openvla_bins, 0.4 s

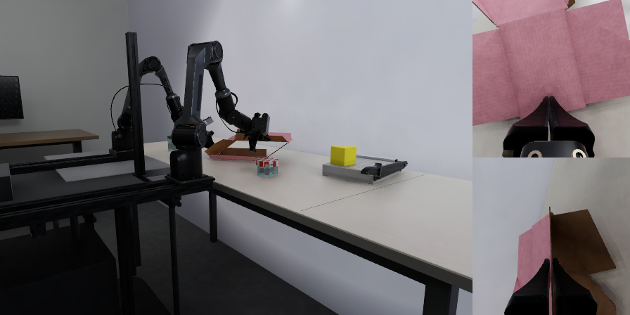R 126 -79 1347, 71 31 63, -14 94 -31, 3. L -103 -43 1513, 73 68 -9, -45 37 -81, 0. Camera 271, -1 -98 -18

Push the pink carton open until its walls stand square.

108 107 130 128 128 127 0 126 129 129 128 128 128 0
